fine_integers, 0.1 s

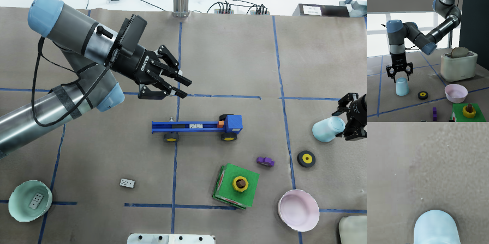R 468 -531 77, 0 0 -100, -100 2 0, 70. L 459 -22 321, -26 -87 -42, -96 28 0, 29. Camera 195 -22 807, 35 0 -94, 2 -100 1
46780,-53140,7691,-21948,22435,7,7003,45870,-2234,32066,12594,-16851,8021,2912

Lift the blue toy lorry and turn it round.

46817,-53081,8237,-21946,22432,6,6950,45877,-2232,32065,12595,-16851,8022,2859
